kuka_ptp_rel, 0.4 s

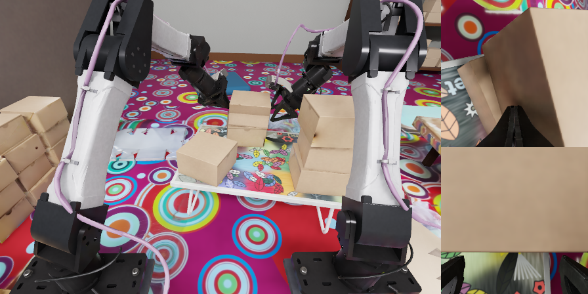R joints -7 128 106 -61 -38 -87, 469 -184 309, 18 60 -78, 98 -16 11, 72. L joints -19 131 109 -37 34 -11, 495 -33 320, 24 -66 -71, -38 -74 56, 0. Camera -183 11 623, 82 -3 -57, -2 -100 2

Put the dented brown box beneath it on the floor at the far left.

R: PTP_REL {A1 0.10, A2 -0.31, A3 -0.53, A4 0.59, A5 0.12, A6 0.64}
R: GRIP(72.6)
L: PTP_REL {A1 -0.04, A2 0.15, A3 0.03, A4 0.09, A5 -0.04, A6 0.00}
